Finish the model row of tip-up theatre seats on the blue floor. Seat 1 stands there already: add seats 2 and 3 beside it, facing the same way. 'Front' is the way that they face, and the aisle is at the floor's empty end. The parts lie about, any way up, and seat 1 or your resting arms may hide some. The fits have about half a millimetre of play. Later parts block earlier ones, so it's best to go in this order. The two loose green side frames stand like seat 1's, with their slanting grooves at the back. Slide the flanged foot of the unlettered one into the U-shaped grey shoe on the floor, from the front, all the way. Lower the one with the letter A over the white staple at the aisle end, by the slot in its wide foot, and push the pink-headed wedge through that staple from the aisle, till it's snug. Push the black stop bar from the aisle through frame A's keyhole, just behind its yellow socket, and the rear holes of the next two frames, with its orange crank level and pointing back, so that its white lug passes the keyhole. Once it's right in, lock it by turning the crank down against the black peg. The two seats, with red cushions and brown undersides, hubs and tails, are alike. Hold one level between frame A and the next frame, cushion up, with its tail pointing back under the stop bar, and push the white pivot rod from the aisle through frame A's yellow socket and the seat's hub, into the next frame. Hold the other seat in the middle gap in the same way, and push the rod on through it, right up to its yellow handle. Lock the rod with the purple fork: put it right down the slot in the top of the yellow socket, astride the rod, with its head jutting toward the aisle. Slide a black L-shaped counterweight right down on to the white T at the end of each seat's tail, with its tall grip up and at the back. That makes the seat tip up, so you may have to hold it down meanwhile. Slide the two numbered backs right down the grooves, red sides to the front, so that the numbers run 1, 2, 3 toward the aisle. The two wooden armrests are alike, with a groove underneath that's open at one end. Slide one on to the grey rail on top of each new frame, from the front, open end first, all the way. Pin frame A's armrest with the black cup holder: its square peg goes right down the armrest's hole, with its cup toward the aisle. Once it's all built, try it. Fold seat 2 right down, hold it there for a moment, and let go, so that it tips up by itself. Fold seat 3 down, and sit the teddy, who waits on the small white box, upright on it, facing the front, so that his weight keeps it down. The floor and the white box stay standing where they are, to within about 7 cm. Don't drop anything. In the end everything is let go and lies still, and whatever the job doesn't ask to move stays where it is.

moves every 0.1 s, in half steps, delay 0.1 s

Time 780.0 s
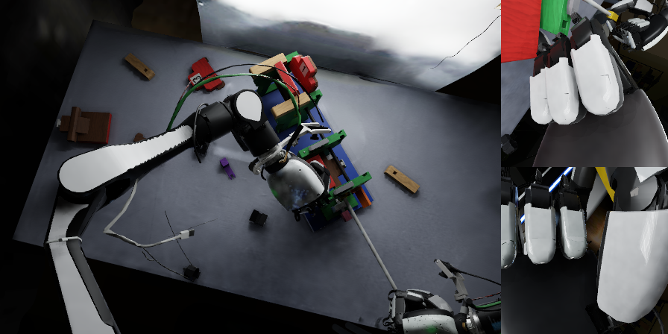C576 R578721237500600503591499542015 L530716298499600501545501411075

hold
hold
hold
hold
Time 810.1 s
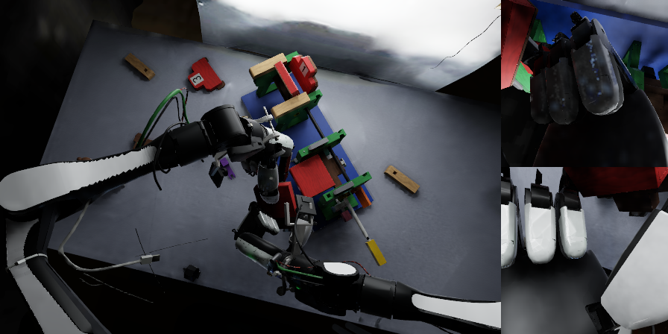C576 R515709284536570562589454499088 L513706289555536425535571560017

hold
hold
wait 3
R496496498
R492492494
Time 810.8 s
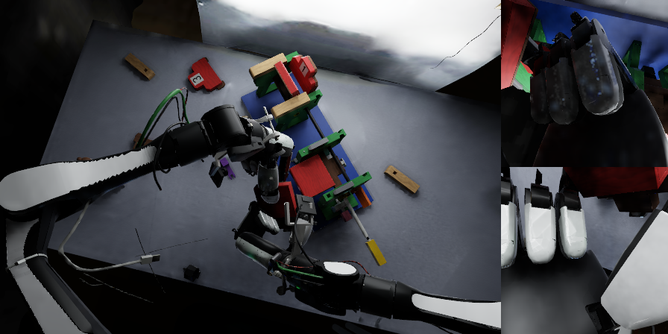C576 R516709285537570562589454499089 L514706289556536425535571560017

R484474483
R475460469
R483462455501496512496
R497472444499496520500
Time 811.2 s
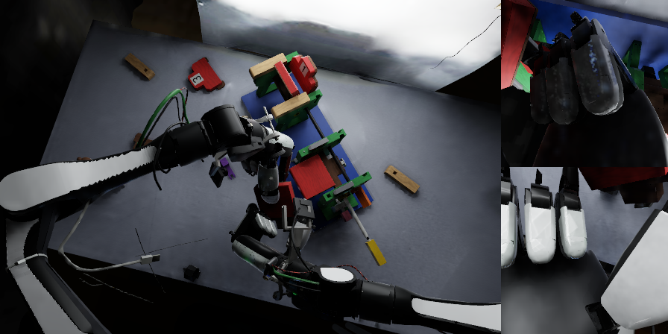C576 R513704282536570562589455498089 L514706289556536425535571560017

R529494440494496524484
R550510443491494527485
R547512461490498520490
R560516479486496513482 L487508500496490491490
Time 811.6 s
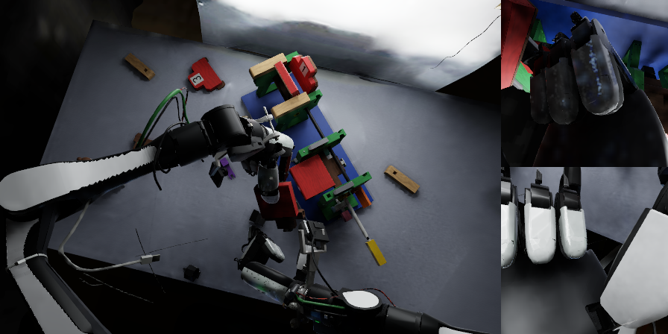C576 R516703270521578560596471505077 L514706289556536425535571560017

R565520484484490514485 L474516498490480484490
R566522485482490509490 L466518500490480488490
R578518498485492503484 L463516501492480489490
R581518497479490505486 L470510500492476485490
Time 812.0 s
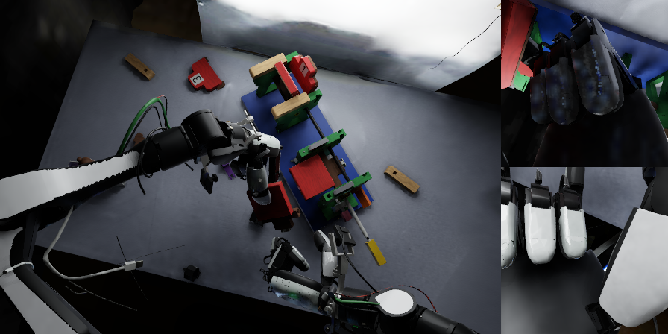C576 R526707266509585551597482514060 L510709289566527430535572561017

R575516498480488503491 L472510497492478485490
R579512500481490502487 L467512499493478487490
R581508497479488501489 L470508498491476486490
R573506497482488500493 L472506497492478489490
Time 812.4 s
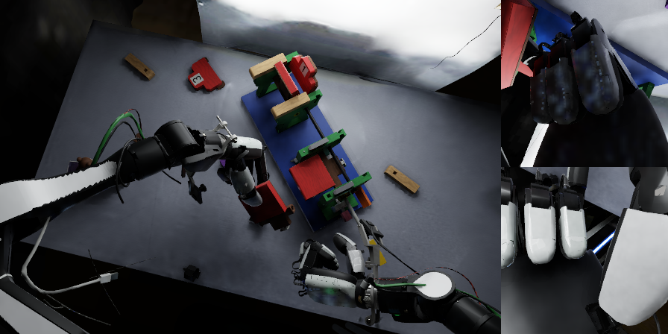C576 R539710264502593538596488525043 L505711289578516440533572561017

R575502498482488500495 L471506499494478490490
R578500493478488502500 L474504498493474487490
R571500494481488502500 L477502497494476490490
R573500493480490499500 L477502497493478492490
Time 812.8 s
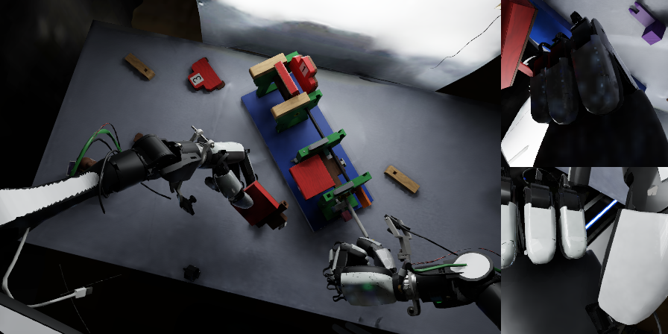C576 R552711261498597524593493536037 L500713288588506453528573562017

R574498489478488500500 L481500497491476491490
R566496489479488501500 L483502498493476492490
R545516496488492501500 L480502499492472494490
R528534499493494501500 L482500500488468492490
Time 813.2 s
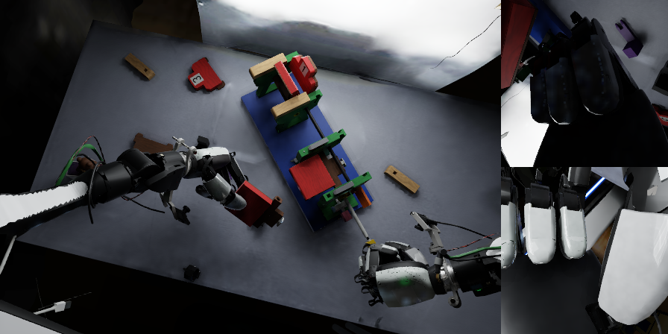C576 R565710259497599511590498543037 L497713288595498468522575562017

R513532496494496499500 L481500502488466494490
R504514497 L484500505486466493490
L486502511485466494490
L486502513483466493490
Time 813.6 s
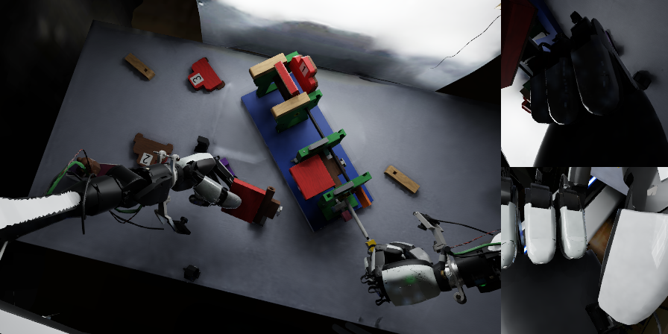C576 R568715259497600508589499545037 L494713289599491493512580558017

L489504517482466495490
L489506521480468494490
L491506527479470493490
L492508529478472495490
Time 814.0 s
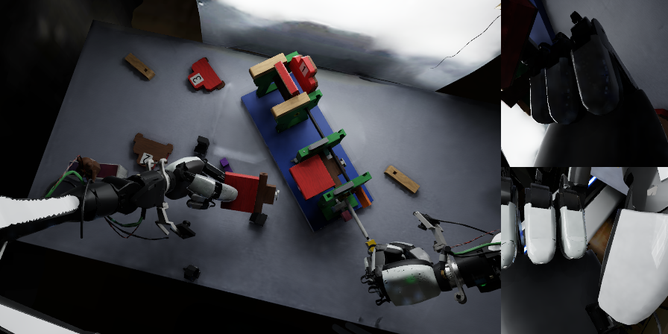C576 R568715259497600508589499545037 L492714294597487518503587548017

L493510535476472494490
L496508538474472493490
L502508539472474492490
L507508542472474492490
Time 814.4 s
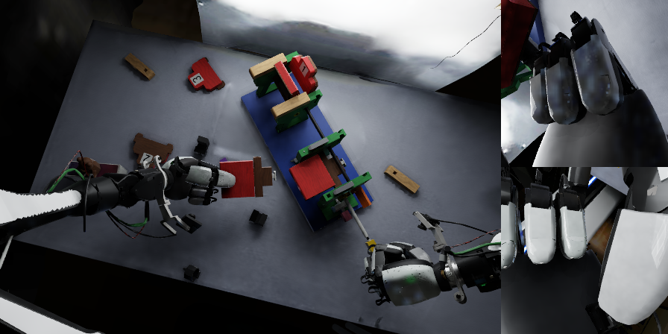C576 R568715259497600508589499545037 L491715301591487540499595532017

L519508541474476493490
L527508539473480495490
L534506529476484494490
L535506525479484496490
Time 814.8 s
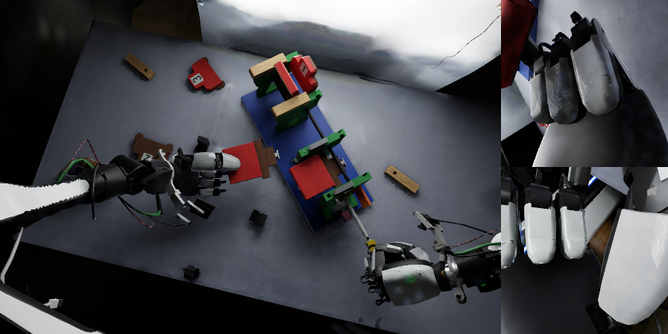C576 R568715259497600508589499545037 L494717309581493559500599512017

L531506518484490496490
L523502512490494497490
L519500512494496499490
L516500508
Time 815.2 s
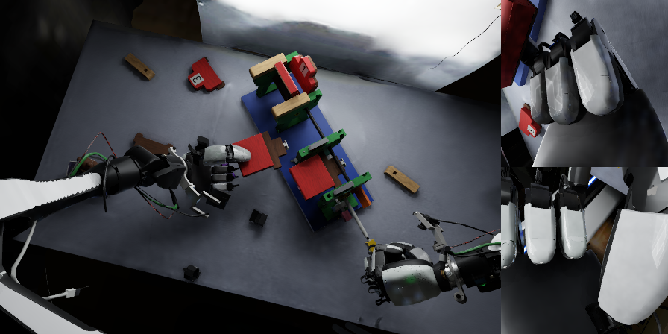C576 R568715259497600508589499545037 L499718313576498565501600502017

L515498510498498499490
L516498508
L517498507498498499490
L517500507
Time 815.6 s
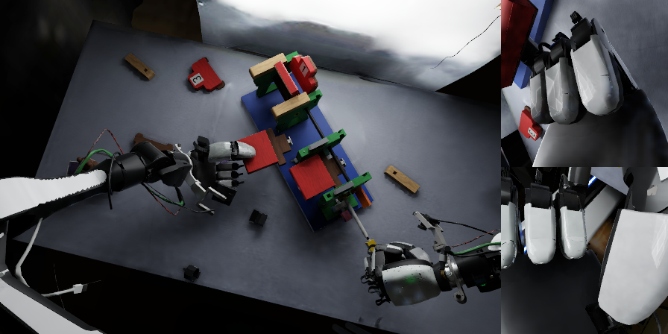C576 R568715259497600508589499545037 L502718315574499567501600500017

L513500505
L507498504
hold
hold
